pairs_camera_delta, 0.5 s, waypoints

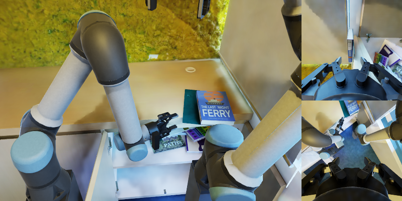R 43 -156 398, 0 79 61, 87 30 -39, 85. L 116 101 1114, 88 -28 39, -1 80 60, 66. Camera 1183, 0 -79 -61

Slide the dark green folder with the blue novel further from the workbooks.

R: position x=+0 y=-1 z=-1 rotation rx=+0.1 ry=-0.1 rz=+0.0 | L: position x=+5 y=-4 z=+22 rotation rx=+0.3 ry=+0.4 rz=-0.2 grip=-65
